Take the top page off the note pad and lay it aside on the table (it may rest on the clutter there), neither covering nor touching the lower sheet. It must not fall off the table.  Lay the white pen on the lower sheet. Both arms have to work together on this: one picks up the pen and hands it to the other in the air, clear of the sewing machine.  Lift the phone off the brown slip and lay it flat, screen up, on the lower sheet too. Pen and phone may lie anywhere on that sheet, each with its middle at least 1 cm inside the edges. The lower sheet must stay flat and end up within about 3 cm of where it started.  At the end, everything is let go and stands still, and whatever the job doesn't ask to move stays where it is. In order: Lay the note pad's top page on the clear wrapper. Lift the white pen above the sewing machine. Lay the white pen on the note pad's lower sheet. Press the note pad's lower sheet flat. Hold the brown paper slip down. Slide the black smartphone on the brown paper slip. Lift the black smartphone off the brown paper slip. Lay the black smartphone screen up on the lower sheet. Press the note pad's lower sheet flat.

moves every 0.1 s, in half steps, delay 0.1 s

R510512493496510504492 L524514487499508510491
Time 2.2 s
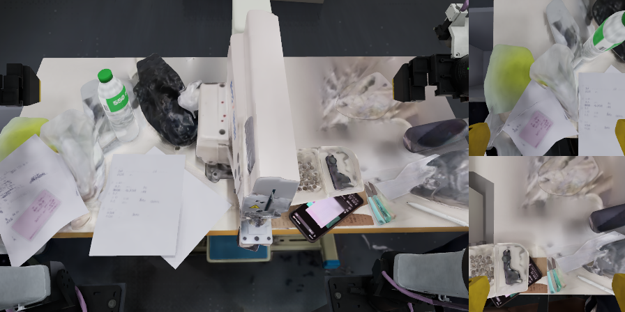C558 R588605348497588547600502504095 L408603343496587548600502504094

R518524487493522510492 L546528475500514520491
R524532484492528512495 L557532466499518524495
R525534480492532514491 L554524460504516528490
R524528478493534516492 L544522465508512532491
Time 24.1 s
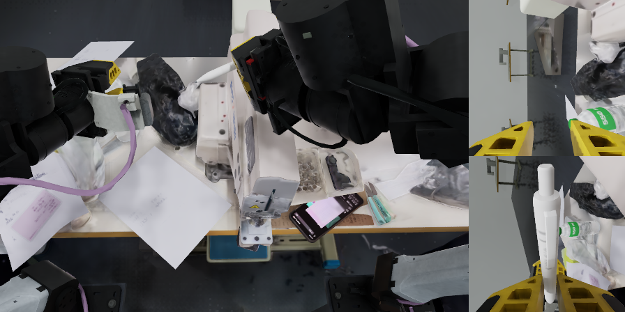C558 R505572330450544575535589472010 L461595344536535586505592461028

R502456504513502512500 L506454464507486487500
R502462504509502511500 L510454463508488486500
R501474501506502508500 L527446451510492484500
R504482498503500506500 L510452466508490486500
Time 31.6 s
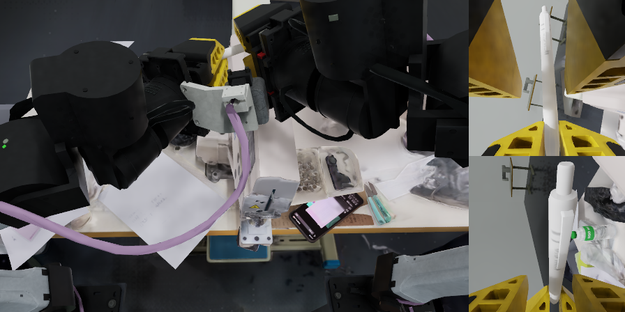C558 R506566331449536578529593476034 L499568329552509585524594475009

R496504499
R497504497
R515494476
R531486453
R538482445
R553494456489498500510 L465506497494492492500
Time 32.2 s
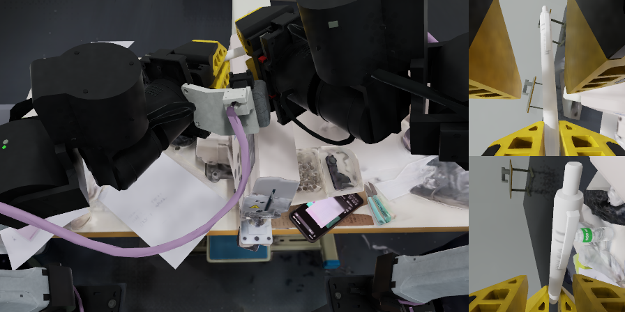C558 R507566329451537579531592476034 L500568328555509583524594474009

R564508473482500502510 L429518499487482488500
R576522490477504501506 L406530491481480485500
R569512500484510502500 L428530486483488492500
R580520512482514502540 L436542483481492493500
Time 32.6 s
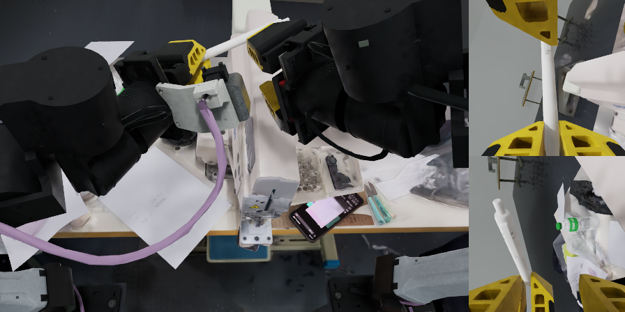C558 R511569324448544573534589470044 L492567328550508586534590472009

R584532519479514499540 L444560483477494495500
R594548529473516496532 L439578480473494496500
R572532514482512499511 L452564484479494499500
R569532505480508500506 L459568485477494498500
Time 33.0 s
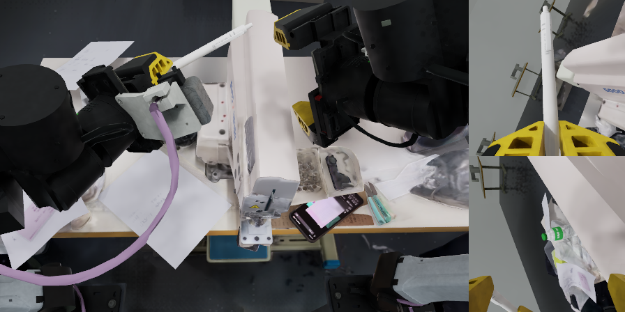C558 R523576329455556570534583456094 L482572325547512588544583465009

R571536504480508500500 L467582485476494499500
R585548512476512496500 L467602482472494498500
R565530504483508498500 L474582484479496502500
R561530497484506499500 L477580484479496499500
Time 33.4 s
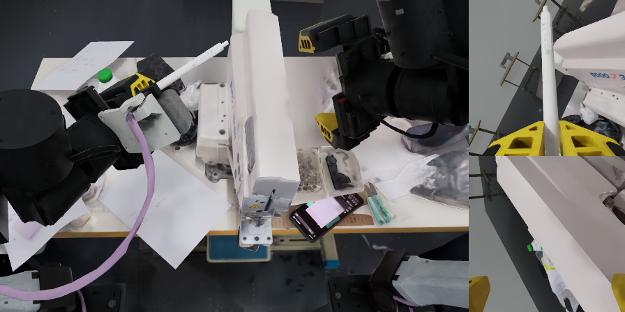C558 R531583331458564565533577445094 L477579324544518588549577460009

R565538498483506498500 L483586483477496498500
R581550502479510496500 L483604481473498496500
R564532497486508498500 L487584482477500501500
R556532493486506498500 L488586483477498498500
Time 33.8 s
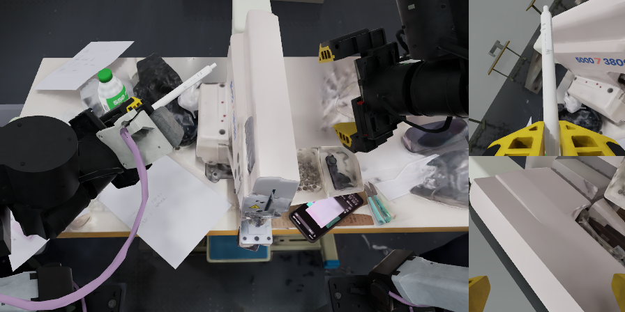C558 R540590333462572558531569435094 L475589323542524588554570454009

R559536493483506498500 L492592482476500496500
R576548495479510496500 L492612479473500496500
R559534493486508495500 L495588482479502499500
R552538489484502496500 L498586479477502498500
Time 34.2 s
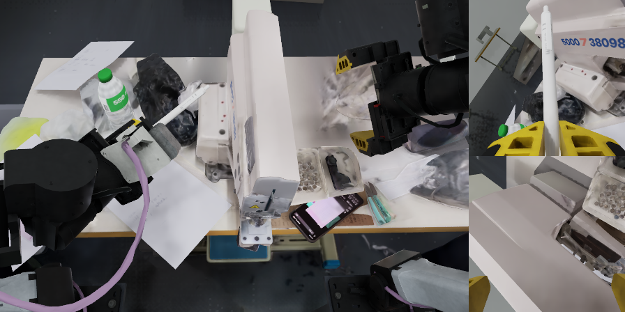C558 R548598335465578551528561426094 L473600322540531586560563450009

R554544490483502498500 L499592477474502495500
R568560496477508498500 L499612475470502494500
R565568496474506498500 L499620475467500494500
R556570493473502499500 L501618476469500492500
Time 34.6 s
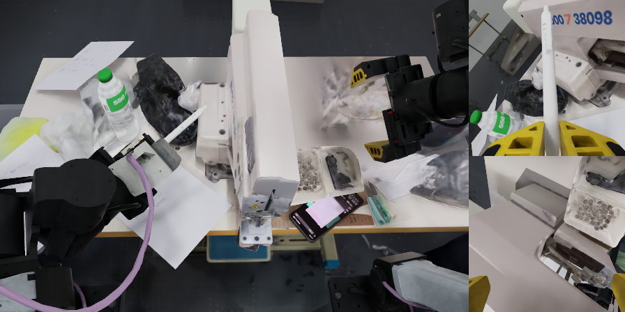C558 R558608335466584541525550417094 L472614320539540583565553445009

R554570493475500501500 L502614474467500491500
R552572492473500502500 L504612476469500489500
R549572492475498503500 L504608476467500488500
R546572492475498503500 L506606476469500487500
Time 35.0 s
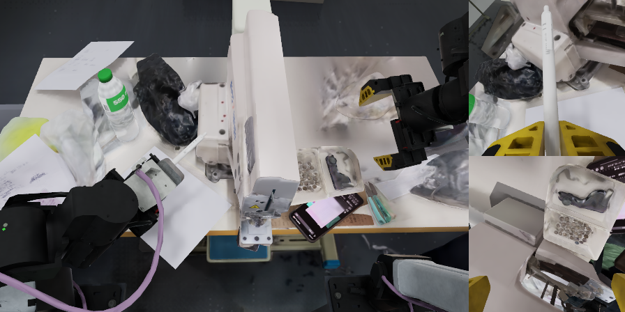C558 R566620336464589528522537410094 L472630318539549578569541440009

R542574490475498506500 L508606477466500487500
R542574490475498506500 L508606477466498487500
R541576492475498506500 L509604479466498487500
R531548494485498505500 L508578480474502492500
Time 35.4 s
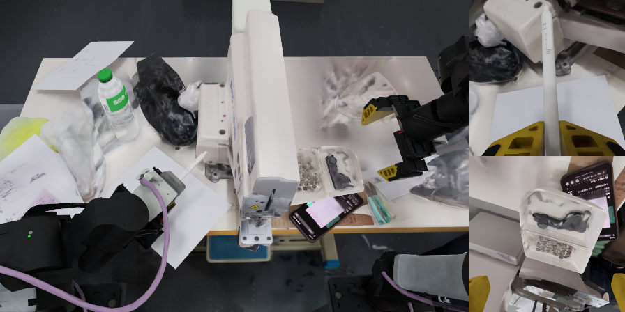C558 R572634336459590513521524405094 L473643316541557571574526438009

R531548496485498505500 L508578480474502492500
R532554495482498505500 L509580479473500491500
R538572495475500506500 L509598476469500492500
R531554491480500503500 L505576477474502495500
